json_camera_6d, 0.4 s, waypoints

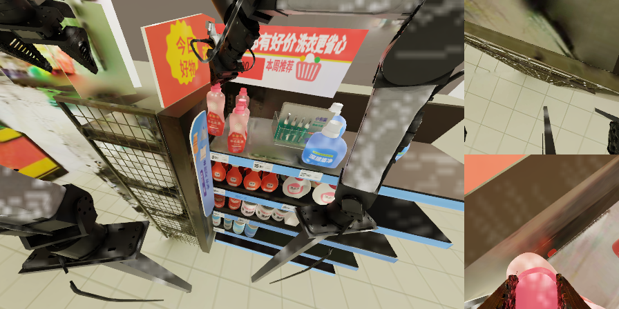R -54 -249 443, -47 19 86, 79 -35 51, 27. L -375 -204 299, -11 37 92, 99 -2 13, 94. Camera 367, 6 -76 -65
{"right": {"position": [-0.054, -0.249, 0.443], "rotation": [-0.402, -0.916, -0.015, 0.785, -0.353, 0.509], "gripper": 0.027}, "left": {"position": [-0.375, -0.204, 0.299], "rotation": [-0.069, -0.929, 0.365, 0.991, -0.022, 0.132], "gripper": 0.094}}

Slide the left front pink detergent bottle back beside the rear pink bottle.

{"right": {"position": [-0.045, -0.261, 0.502], "rotation": [-0.440, -0.898, 0.018, 0.784, -0.375, 0.494], "gripper": 0.019}, "left": {"position": [-0.375, -0.204, 0.299], "rotation": [-0.069, -0.929, 0.364, 0.991, -0.022, 0.132], "gripper": 0.094}}
